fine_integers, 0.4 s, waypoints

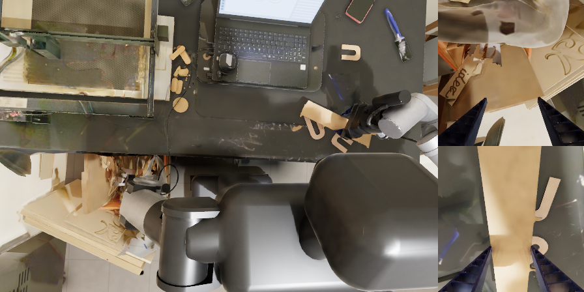R 248 -328 60, -1 0 -100, -91 42 1, 60. L -35 524 -237, -15 51 -85, -97 8 22, 79. Camera 159 202 992, 1 -9 -100, 0 -100 9
24752,-32832,5996,16910,-26427,-72,6040,-3532,52397,-23734,-18479,21214,7390,7909

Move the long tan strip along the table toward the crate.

23251,-17144,5943,17930,-25833,69,1952,-3528,52394,-23736,-18488,21208,7388,7976
